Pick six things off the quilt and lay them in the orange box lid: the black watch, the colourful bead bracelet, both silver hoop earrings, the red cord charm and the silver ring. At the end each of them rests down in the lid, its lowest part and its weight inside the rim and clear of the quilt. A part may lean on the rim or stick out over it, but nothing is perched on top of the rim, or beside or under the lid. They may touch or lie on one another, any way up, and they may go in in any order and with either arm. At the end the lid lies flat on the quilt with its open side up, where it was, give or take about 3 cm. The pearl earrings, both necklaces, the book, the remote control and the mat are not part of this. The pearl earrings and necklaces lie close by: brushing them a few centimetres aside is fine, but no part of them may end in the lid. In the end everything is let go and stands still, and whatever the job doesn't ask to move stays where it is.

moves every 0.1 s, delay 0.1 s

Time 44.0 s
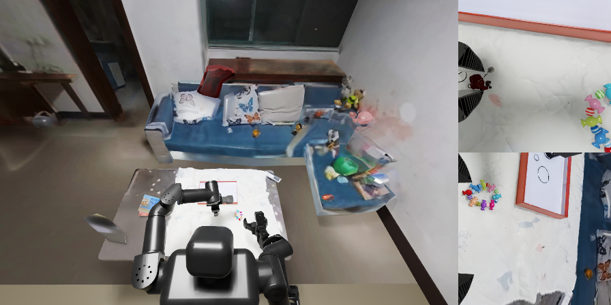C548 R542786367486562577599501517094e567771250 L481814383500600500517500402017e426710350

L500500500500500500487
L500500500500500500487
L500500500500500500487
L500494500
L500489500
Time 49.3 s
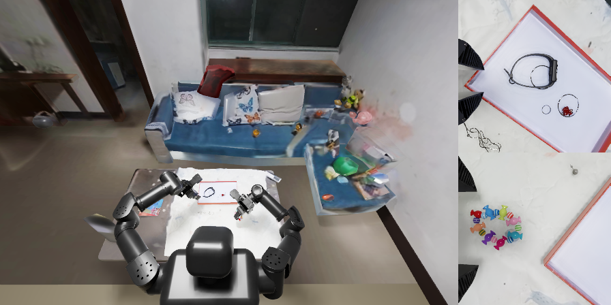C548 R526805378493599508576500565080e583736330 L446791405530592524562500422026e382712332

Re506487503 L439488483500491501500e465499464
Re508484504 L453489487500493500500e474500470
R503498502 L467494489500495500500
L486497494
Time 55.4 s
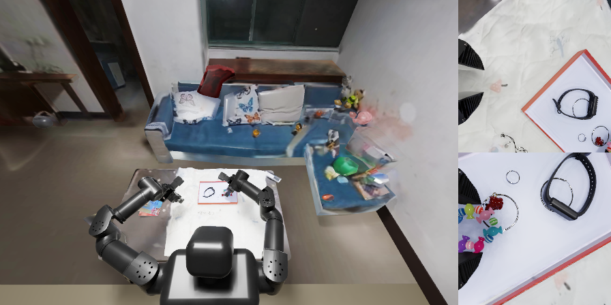C548 R502810424472595513542500591055e553719348 L422787397526593527571501430026e368711317

hold
R500501500500500500514
R500501500500500500514
R500500500499500500512
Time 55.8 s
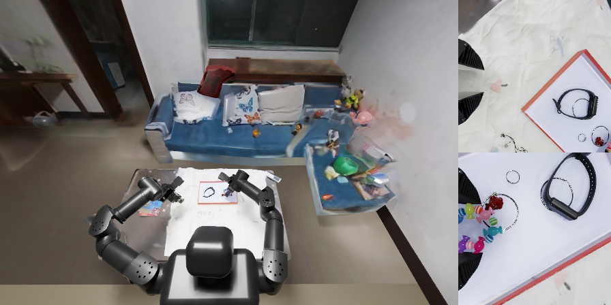C548 R502810424472595513542500591060e553719348 L422787397526593527571501430026e368711317

R500500500500500500505
hold
hold
hold
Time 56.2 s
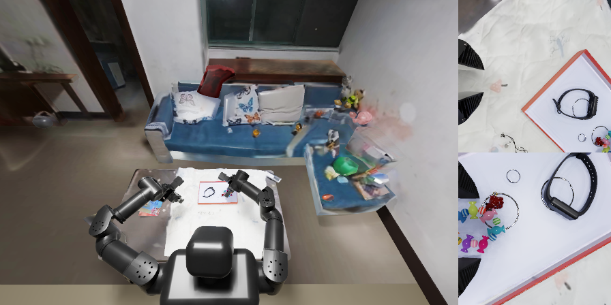C548 R502810424472595514542499591068e553719348 L422787397526593527571501430026e368711317

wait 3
R501484499
R501467499
R517455495
R532454485
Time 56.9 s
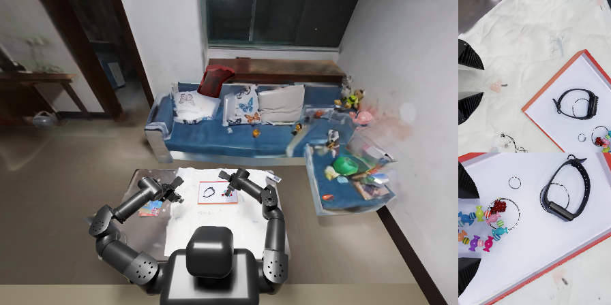C548 R503802423472595513542500591068e558715348 L422787397526593527571501430026e368711317

R547461479
R547466474
R539476478
R527482485e529495483
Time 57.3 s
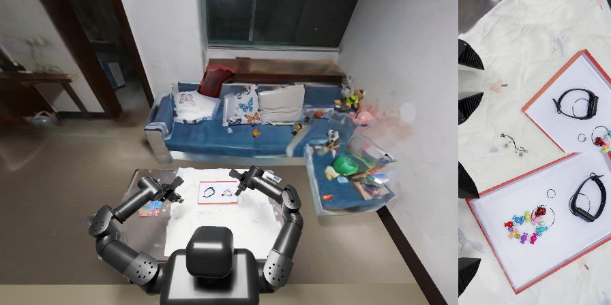C548 R522788415472595513543500590068e578706342 L422787397526593527571501430026e368711317

R512491491e513500492
R503497498
hold
hold
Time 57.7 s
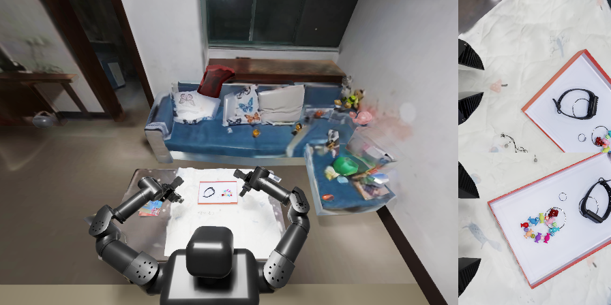C548 R527784412472595513542500591068e585705338 L422787397526593527571501430026e368711317

hold
hold
hold
hold
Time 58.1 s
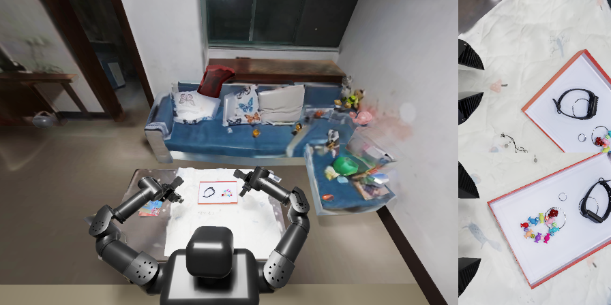C548 R527784412472595513542500591068e585705338 L422787397526593527571501430026e368711317

hold
hold
hold
hold
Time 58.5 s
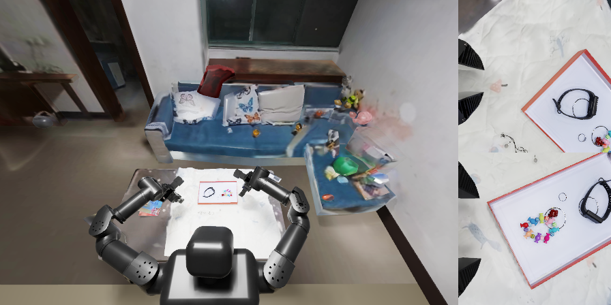C548 R527784412472595513542500591068e585705338 L422787397526593527571501430026e368711317

hold
hold
hold
hold
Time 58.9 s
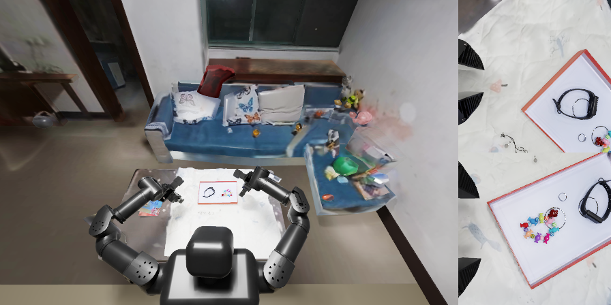C548 R527784412472595513542500591068e585705338 L422787397526593527571501430026e368711317

done
